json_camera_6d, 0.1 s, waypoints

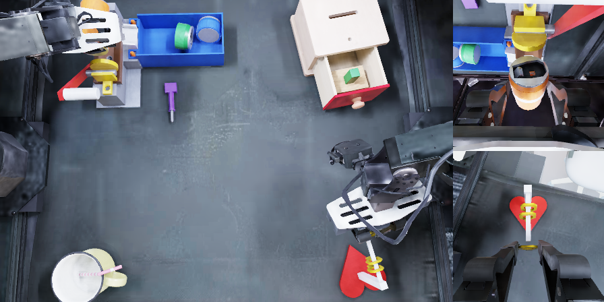R 242 143 601, 14 60 79, -96 29 -5, 24. L -240 -217 633, -2 -38 93, -100 5 0, 53. Camera 744, 0 -18 -98
{"right": {"position": [0.242, 0.143, 0.601], "rotation": [0.254, 0.749, -0.612, -0.957, 0.287, -0.046], "gripper": 0.024}, "left": {"position": [-0.240, -0.217, 0.633], "rotation": [0.044, 0.924, 0.379, -0.999, 0.047, 0.002], "gripper": 0.053}}

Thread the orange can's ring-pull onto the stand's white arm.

{"right": {"position": [0.249, 0.165, 0.600], "rotation": [0.253, 0.750, -0.611, -0.958, 0.284, -0.048], "gripper": 0.000}, "left": {"position": [-0.241, -0.217, 0.642], "rotation": [0.046, 0.927, 0.371, -0.999, 0.049, 0.000], "gripper": 0.012}}
